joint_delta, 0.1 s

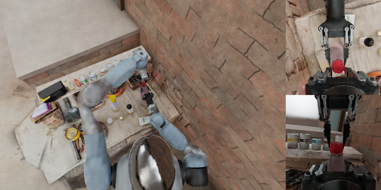R joints -47 69 -10 108 20 -19 30, 596 -15 321, 97 25 -8, 25 -96 10, 38. L joints -55 -83 91 -59 -25 -34 71, 593 -11 365, 4 -8 -100, -21 97 -8, 29. Camera 15 27 1350, 44 -3 -90, -5 -100 1

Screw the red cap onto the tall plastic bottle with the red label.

R500500500500500500500462 L515507474501563396483471
